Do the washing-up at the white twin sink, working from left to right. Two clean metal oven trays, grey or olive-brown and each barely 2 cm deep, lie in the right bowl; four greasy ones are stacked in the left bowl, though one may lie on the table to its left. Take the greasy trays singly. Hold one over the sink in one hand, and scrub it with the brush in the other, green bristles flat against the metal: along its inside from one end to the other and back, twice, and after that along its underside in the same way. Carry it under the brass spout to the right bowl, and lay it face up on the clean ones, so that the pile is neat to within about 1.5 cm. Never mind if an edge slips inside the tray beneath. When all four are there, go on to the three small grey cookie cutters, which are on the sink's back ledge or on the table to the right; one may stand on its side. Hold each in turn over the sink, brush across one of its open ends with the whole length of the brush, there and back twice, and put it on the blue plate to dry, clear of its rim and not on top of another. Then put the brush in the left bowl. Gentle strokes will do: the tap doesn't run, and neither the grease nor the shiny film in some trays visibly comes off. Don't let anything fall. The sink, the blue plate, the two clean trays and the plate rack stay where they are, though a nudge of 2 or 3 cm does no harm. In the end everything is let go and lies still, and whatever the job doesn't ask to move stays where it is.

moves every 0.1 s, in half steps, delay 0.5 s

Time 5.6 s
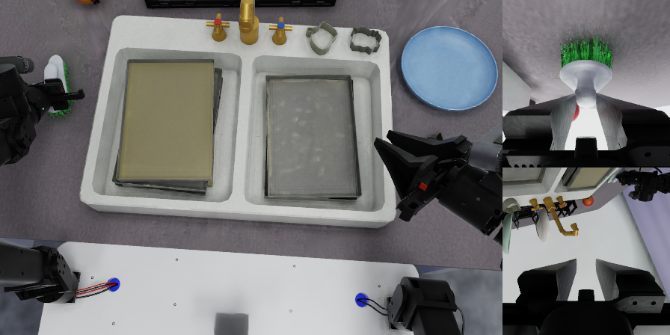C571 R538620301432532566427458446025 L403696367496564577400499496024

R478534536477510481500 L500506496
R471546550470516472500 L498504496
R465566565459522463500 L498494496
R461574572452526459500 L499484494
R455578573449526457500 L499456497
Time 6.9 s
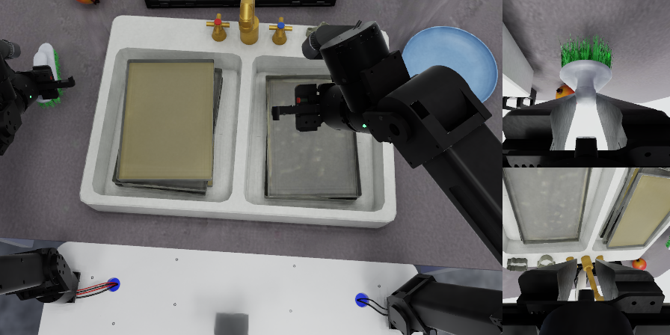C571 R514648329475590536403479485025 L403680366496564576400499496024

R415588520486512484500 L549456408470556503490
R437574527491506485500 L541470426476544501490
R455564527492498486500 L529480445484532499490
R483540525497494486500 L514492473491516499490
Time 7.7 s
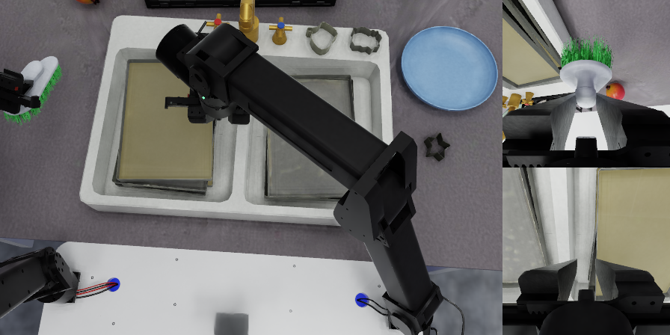C571 R480681339497599515400497500025 L415657341527582551411501545023

R500508500
R500508500
R503510499
R504512498
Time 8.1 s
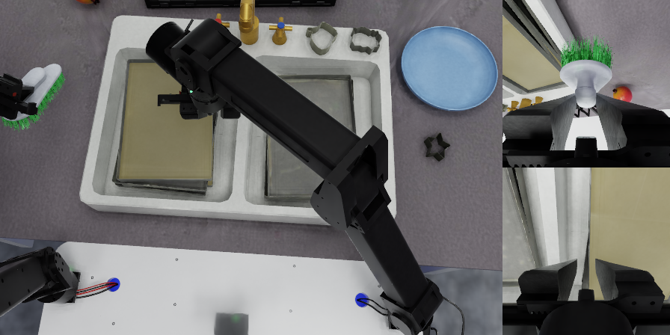C571 R480682341498599514400498498025 L415657341527582550411502546023

R505512496
R505512496
R504510498
R503508499
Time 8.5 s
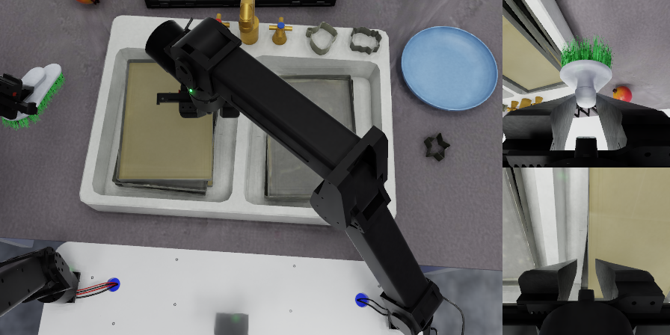C571 R479682342497599515400497498025 L415657341527582550411502546023

R503508499
R504510498
R504510498
R503508499
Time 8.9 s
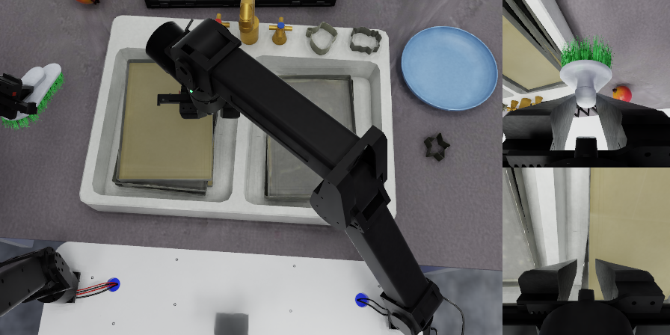C571 R479682341498599514400498498025 L415657341527582550411501545023

R503506499
R503508499
R504508498
R504508498
R503508499
R503506499
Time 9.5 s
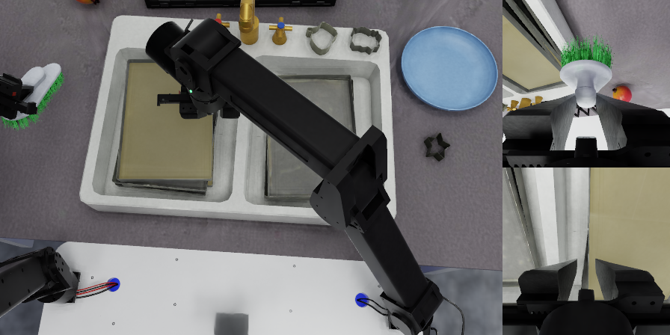C571 R479682342498599514400498498025 L415657341527582550411501545023

R503506499
R503506499
R503506499
R504506498
R504508498
R504508498
R503506499
R503506499
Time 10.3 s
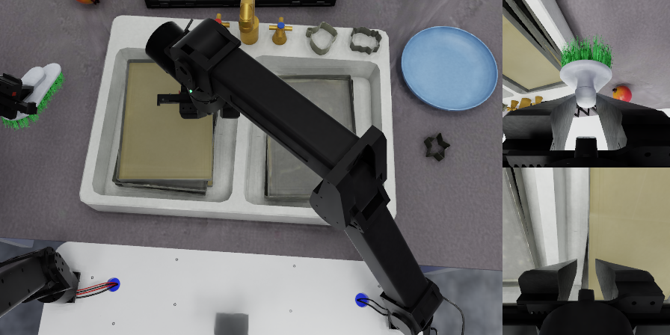C571 R479683342498599514400498498025 L415657341527582550411501545023

R503506499
R504508498
R504508498
R503506499
R502504501
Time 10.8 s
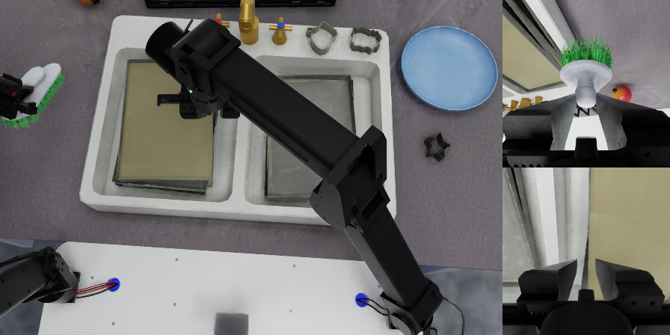C571 R479683342498599514400498498025 L415657341527582550411501545023

R503504499
R504508498
R504508498
R503506499
R503506499
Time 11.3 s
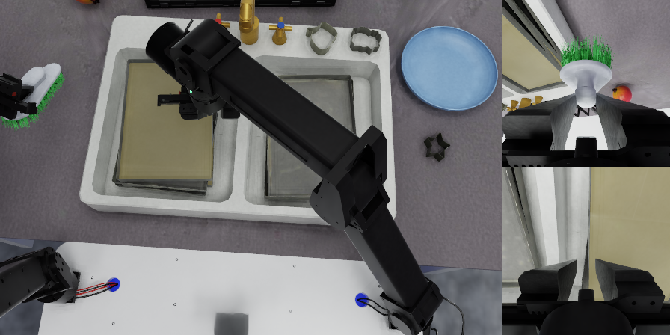C571 R479682342498599514400498498025 L415657341527582550411501545023

R501504498
R503512499
R503518499
R503518499
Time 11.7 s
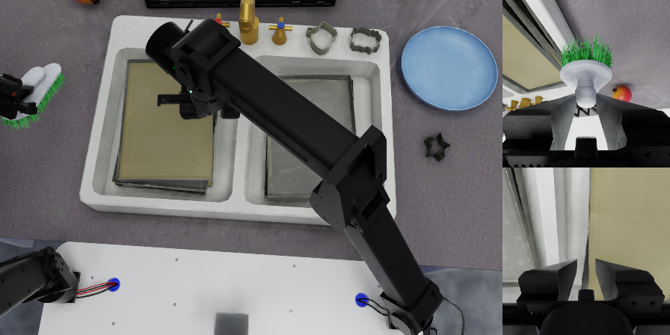C571 R479683341498599514400498498025 L415657341527582550411501545023

R500514500
R499514502
R501514503
R502512501
R502512501
R502512501
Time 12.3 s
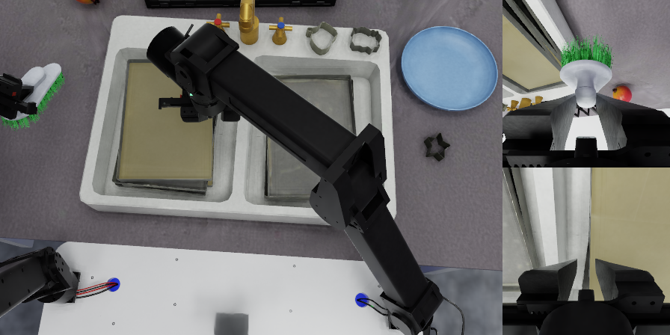C571 R479686341499599513400499498025 L415657341527582550411501545023

R502514501
R502514501
R502512501
R500500500
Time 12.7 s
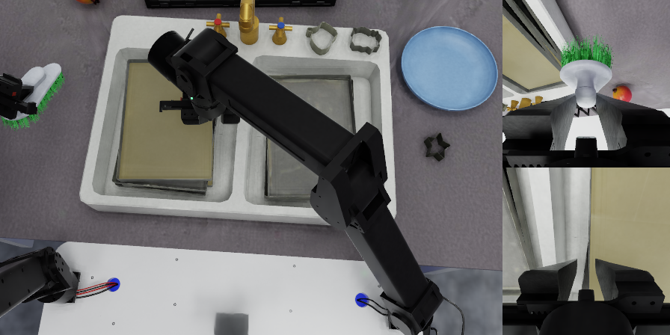C571 R479688341499599513400499498025 L415657341527582550411501545023

hold
hold
R502504497
R502504497
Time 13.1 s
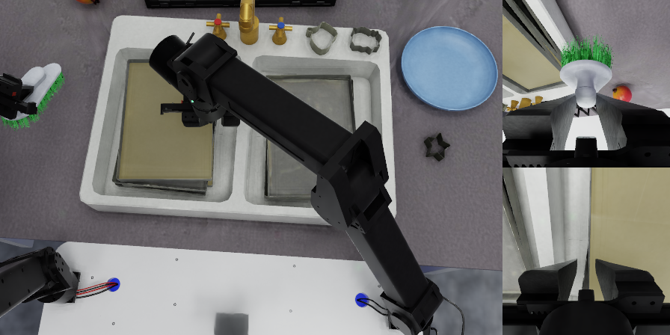C571 R479690341498599514400499498025 L415657341527582550411501545023

R503506499498500499476
R502506501498500499476
R503506499498500499489
R504506500
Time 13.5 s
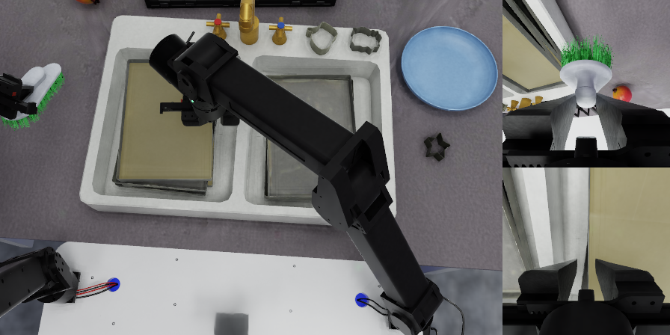C571 R479690341498599514400498498025 L415657341527582550411501545023

R504506500
R504506500
R503498499501500503499
R502490497500500507499
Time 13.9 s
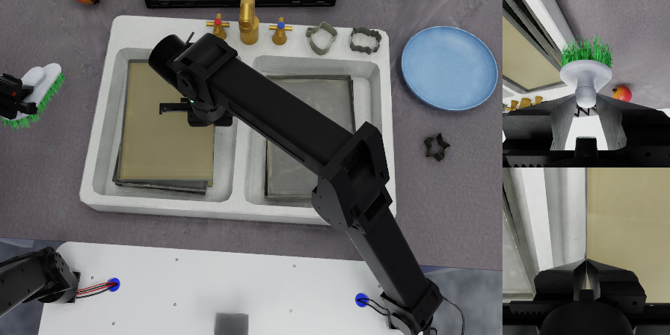C571 R479690341498599514400498498002 L415657341527582550411501545023

R494478494498494515499 L513494501500508500490
R484466492498488522499 L526490504499516502490
R475456492498478529499 L552482506497532501490
R470452491500472531499 L573478507496546502490
R467456492498464529499 L597468510493562503490
R467460492498458527499 L609462510493570503490
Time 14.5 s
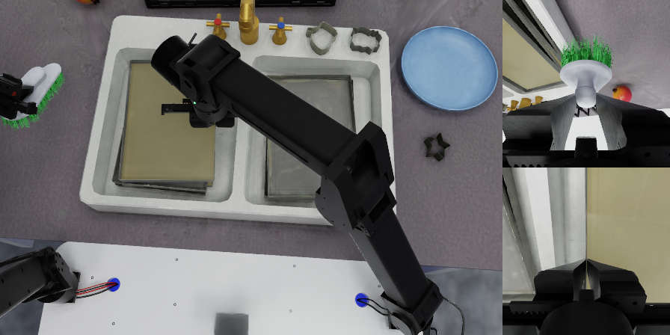C571 R480689340496599513400496498002 L415656341527582550411501546023

R470466488497460524499 L607472509492568502490
R472466488498462522499 L597486506492560502490
R477470488497470520499 L576512507492544502490
R480474490497476517499 L559532508494532501490
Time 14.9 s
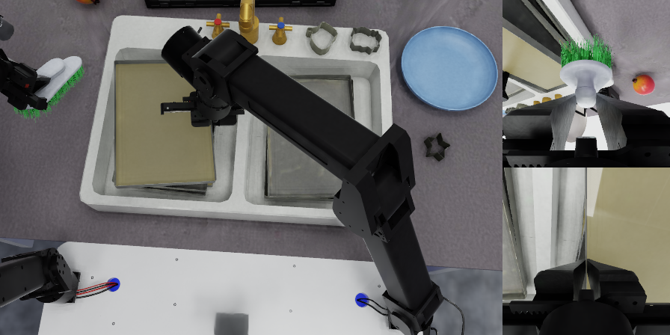C571 R477682337479598508403481484002 L428651343537583541427500568023

R485480498500488512499 L538546511496518500490
R487486502502498508499 L526550516499508497490
R489490503501500506499 L518540513
R489490503501500506499 L517526510500502496490
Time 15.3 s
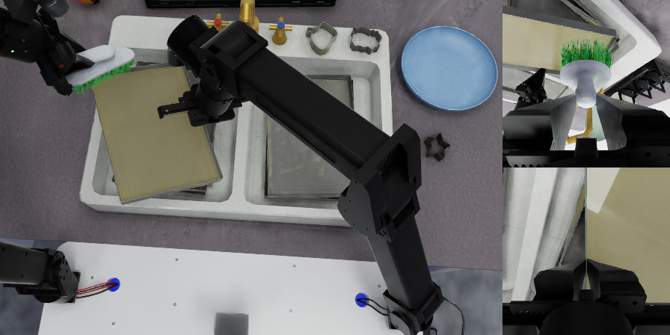C571 R474678334469595500411471464002 L446647345548585522457501590023

R487490502500498507499 L507514504
R488492500500498507499 L498512496496500500490
R488492500500498507499 L497508493
R488492500500498507499 L499506494
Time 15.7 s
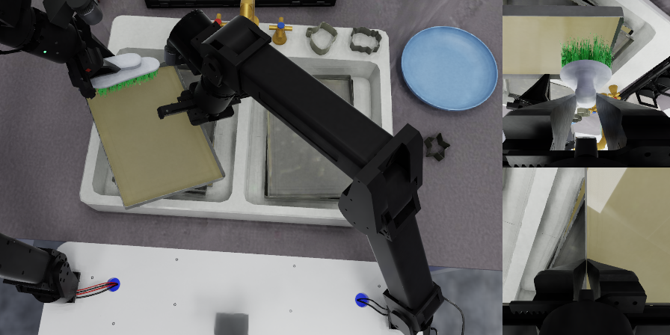C571 R474677334467594499413469461002 L451655347549585518464501593023

R488492500500498507499 L500506496
R488492500500498507499 L500506496
R488490500500500507499 L500506496
R488490500500500507499 L499506497
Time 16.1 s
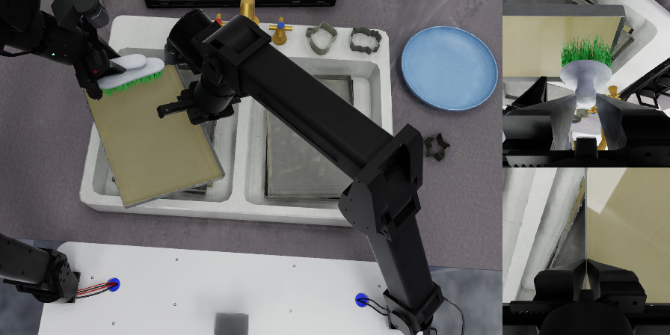C571 R473676334467594499413469461002 L452656348549585518464501593023

R488490500500498507499 L498506496
R488490500500498507499 L500506496
R488490500500498507499 L500506496
R488490500500498507499 L500506496
R488490500500498507499 L498506496
R488490500500498507499 L499506497
R488490500500498507499 L500506496
R493492500 L500506496
R494494501 L499506497
R497494501 L499506497
R497494501 L500506496
R498496499 L500506496
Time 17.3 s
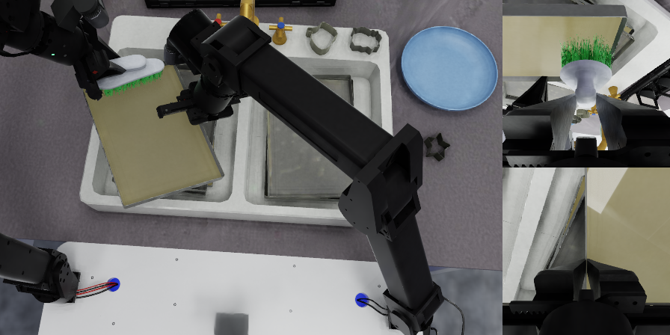C571 R473676334466594499414468461002 L452656348549585518464501593023

L499506497
L499506497
L498506496
L500506496
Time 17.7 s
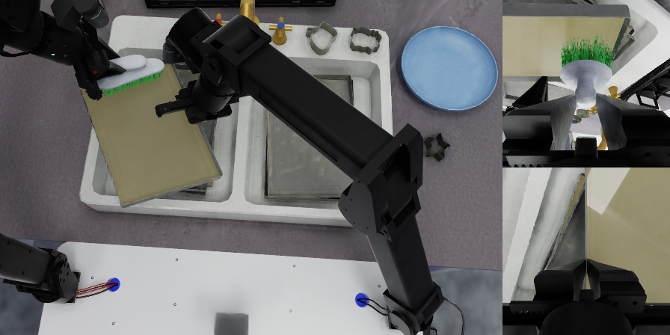C571 R472676334465594499414467461002 L452656348549585518464501593023

L500506496
L500506496
L500506496
L499506497
L499506497
L498510496
L496516495
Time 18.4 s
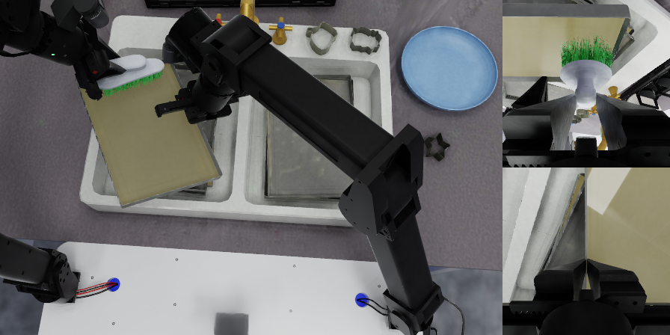C571 R472675334464593499414467461002 L452656348549585518464501593023

L497520493
L496518495
L496516495
L496514495
L496514495
L498514496
L498514496
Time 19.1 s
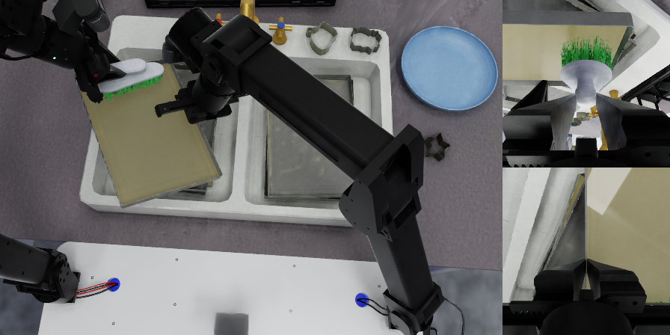C571 R472675334464593499414467461002 L451659348549585517463502593023

L499514494
L497516493
L494518494
L493520493
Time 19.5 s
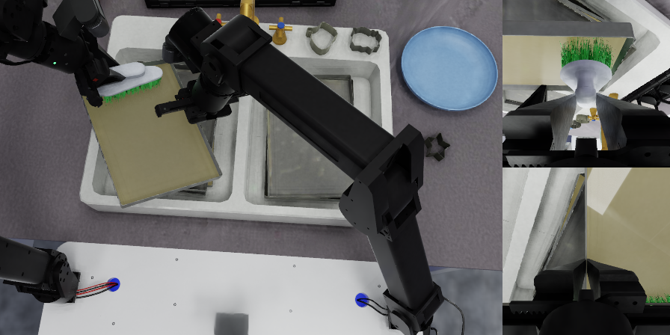C571 R472675334464593499414467461002 L450662347549586518463502593023

R496498502 L500500500500500500490
R496498502 L500500500
R496498502
L500506496
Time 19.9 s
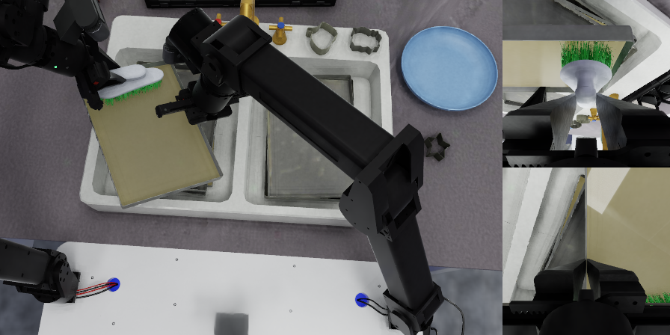C571 R472676333465594498414467461002 L451663347550584518464501593023

L499506497
L511508462498498496490
L521512428498496492490
L548510372496498491490
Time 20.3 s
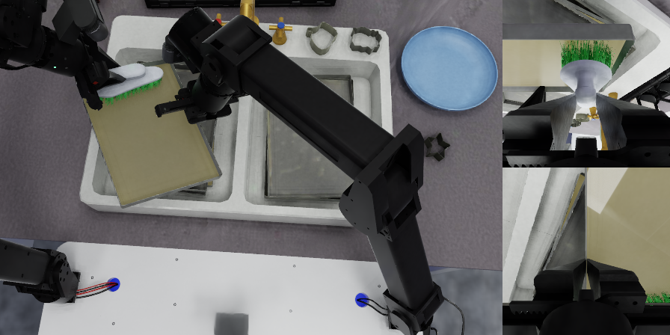C571 R472675334464593499414467461002 L450662348551584519464500593023

L568510343497498493490
L571508335496498495490
L562508350498494496490
L535510409497496498490
L512510461495498497490
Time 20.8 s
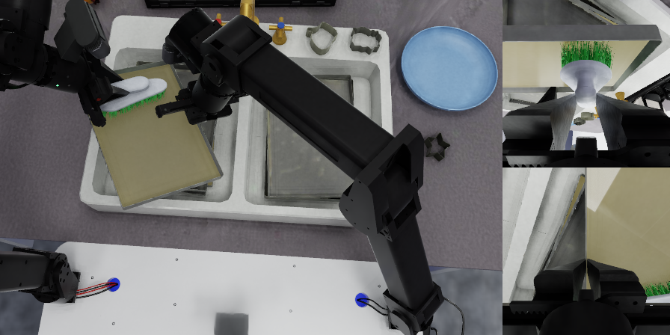C571 R472675333464593499415467460002 L455663335553582521463500593023

L471510550
L444510606
L422510654499502502490
R500500496 L418508663501506498490
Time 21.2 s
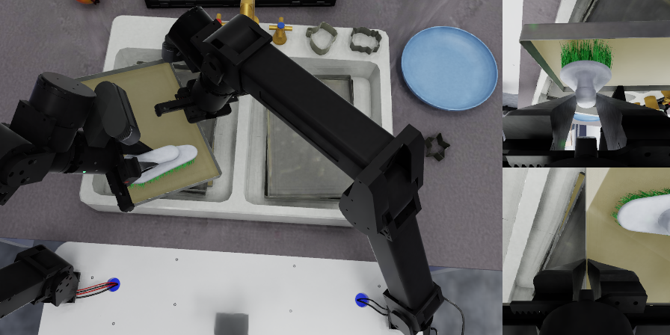C571 R472675334464593499415466460003 L468663306557580519467501594023

L431506639504506498490
L451504606506506499490
L492504516
L523506444499502497490
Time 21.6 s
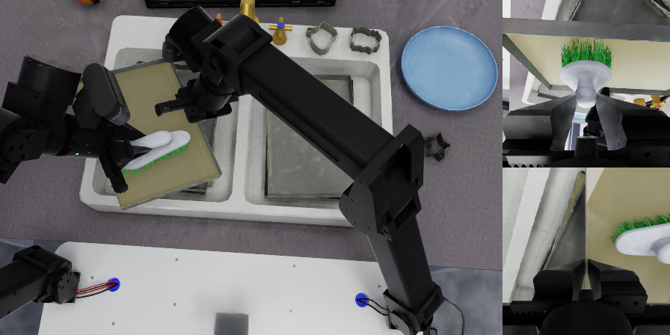C571 R472675334464593499414467460003 L459664325557580520462504592023

L556506370
L571506339498498496490
L573506336
L564508349498494496490
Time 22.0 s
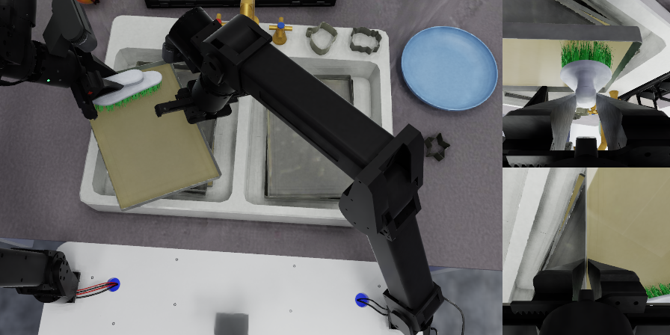C571 R472675333464593498414466461003 L449665347557579523462500593023

L536508412498494496490
L511508462495496497490
L472510553
L444510611497500498490
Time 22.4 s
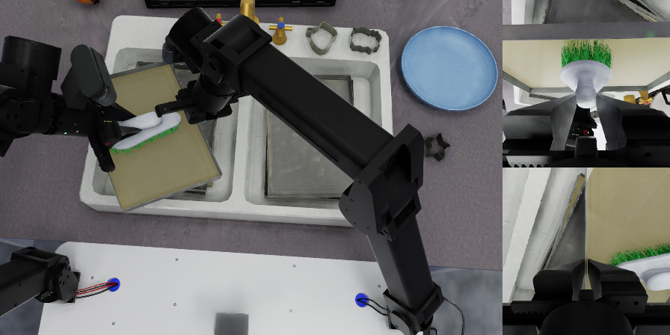C571 R472675334464593499414466460003 L462665317560577521466500594023

L423508657
L418504668504508498490
L437504633504508498490
L457504589505508496490
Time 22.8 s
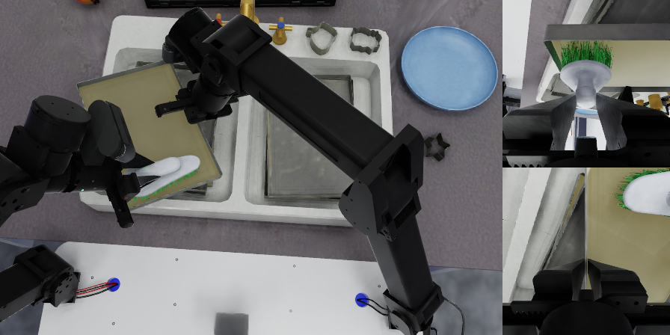C571 R472675334465593499414467460004 L466665309561576521464503593023

L485478533502506497490
L496458502
R502508501497504505497 L507454493492488490490
R500514500491508511497 L508464498487474483490
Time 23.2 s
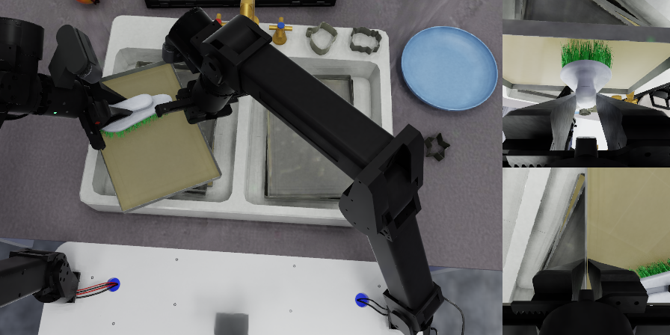C571 R472675334464593499414467461004 L450666341562575523462503592023

R498520499486514519497 L510462506481460470490
R497522501483518525497 L513452513481452462490
R503520499479522534497 L512442512474442451490
R508518498477526542497 L509434512471434444490
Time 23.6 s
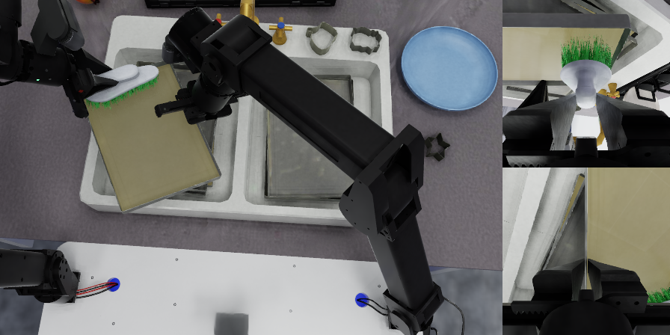C571 R472675333463593498415465461004 L448660346562574525461501592023

R521506496476532551497 L504432512469430439490
R529496502476538558497 L502432513470426437490
R536472506483540567497 L503446511469426436490
R537456509488540570497 L501458514469426439490
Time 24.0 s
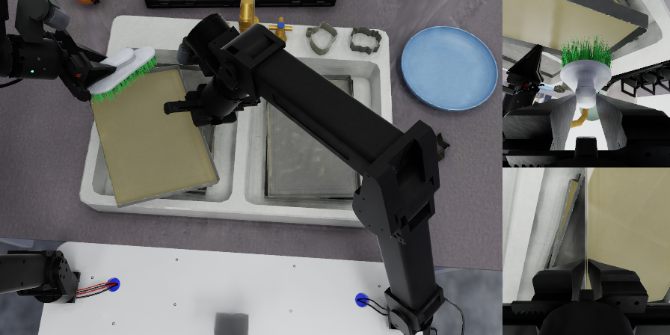C571 R474679333450586493417450475004 L450651349567565537438521576023

R520432510499530570497 L513478517465430434490
R504418512508520568497 L523488519466434430490
R488412509514508561497 L540496515462446425490
R480410506518502555497 L548496513460454424490
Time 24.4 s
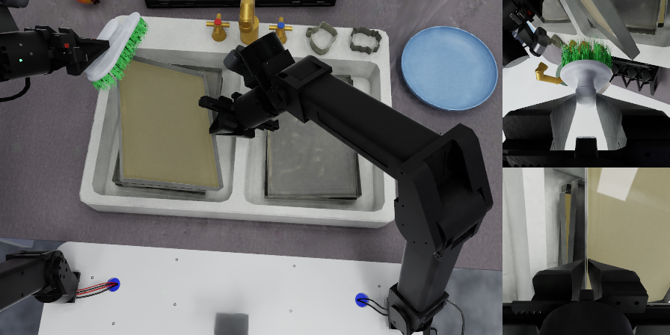C571 R483680333424565496435424504004 L450638351566548558426557537023

R477420500518498544497 L550498510461464429490
R476430497517496537497 L546498505466470437490
R480450495514496527498 L537500504471476447490
R485462493512498522500 L531500503475480457490
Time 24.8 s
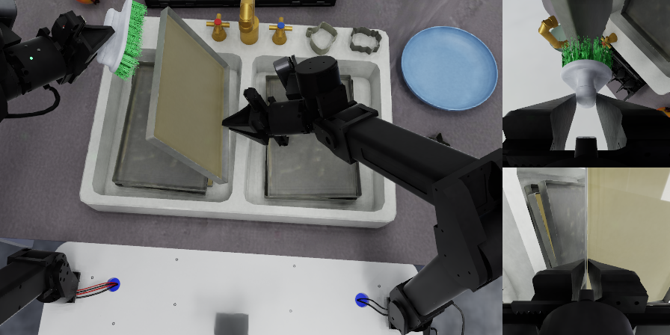C571 R488668335405530510471405513004 L455636354558538572450586494023

R492478498509500512500 L516498505487488476490
R496492502506502506500 L504500505495492490490
R499502509 L497502505
R499504509500506500499 L497502505
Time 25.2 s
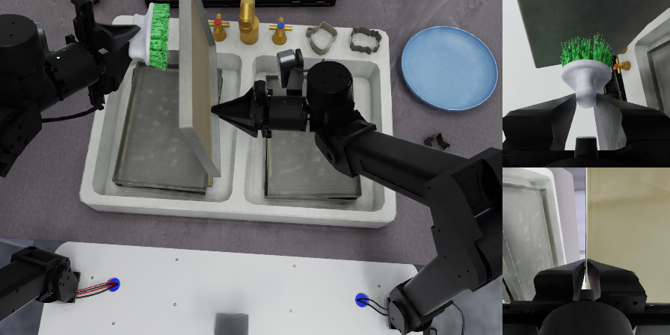C571 R485654333400505508495400503002 L464637354559533574490594467023

R499502509502506501499 L497500505
R499502509502506501499 L497500505
R499502509502506501499 L497500505
R499502509502506501499 L497500505
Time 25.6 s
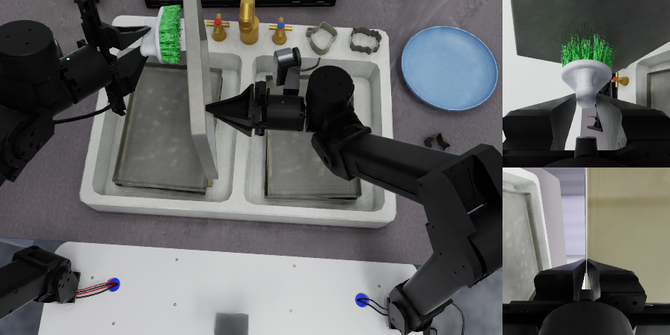C571 R485652331400500506500400500002 L466637354559532574502592460023

R499504509503506499499 L497500505
R499504509503506499499 L498500503
R499504509503506499499
R499502509503506499499
